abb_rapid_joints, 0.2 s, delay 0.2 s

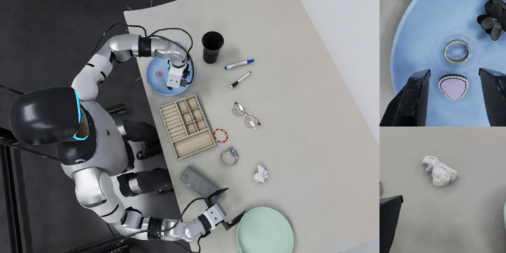R joints -9 -35 -16 16 19 6 39, 373 -282 88, 94 29 -21, 32 -94 13, 83. L joints -65 60 -63 25 7 -12 -85, 314 221 50, -1 0 -100, -89 46 1, 35. Camera 241 -213 913, 7 25 -97, 97 -26 0
T_ROB_R: MoveAbsJ [-8.7,-35.4,-15.9,15.8,18.6,6.4,38.6], vmax, fine, tool0;
T_ROB_R: g_MoveTo 83.0;
T_ROB_L: MoveAbsJ [-64.9,60.1,-62.8,25.1,7.1,-11.7,-84.7], vmax, fine, tool0;
T_ROB_L: g_MoveTo 35.0;

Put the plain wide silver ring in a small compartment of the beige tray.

T_ROB_L: MoveAbsJ [-62.2,59.0,-66.0,25.0,8.1,-10.4,-79.5], vmax, fine, tool0;
T_ROB_L: g_MoveTo 33.9;
